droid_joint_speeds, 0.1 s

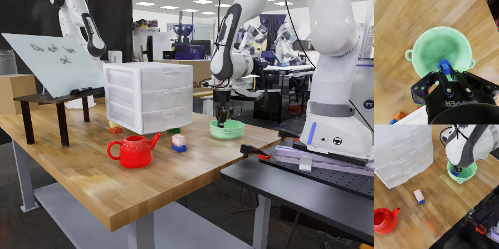R joints 7 20 -4 -150 9 169 -57, 421 13 44, -1 0 -100, -77 63 1, 23. Camera -297 891 367, 70 -66 -27, -69 -73 0

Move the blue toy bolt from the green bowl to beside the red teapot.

[0.06, -0.17, -0.07, -0.05, -0.05, -0.10, 0.05, 1.00]
